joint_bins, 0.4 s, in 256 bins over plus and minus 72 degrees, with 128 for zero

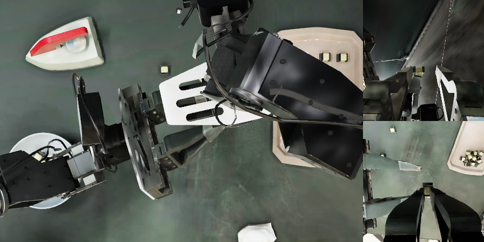R joints -25 24 -39 -1 104 52, 206 -53 270, 0 0 -100, 21 -98 0, 12. L joints 21 18 35 1 -67 -28, 199 -35 240, 36 -90 27, 86 20 -47, 42. Camera 145 7 861, 7 0 -100, -1 -100 0

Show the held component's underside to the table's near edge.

128 128 128 128 128 128 0 128 129 125 128 130 128 177
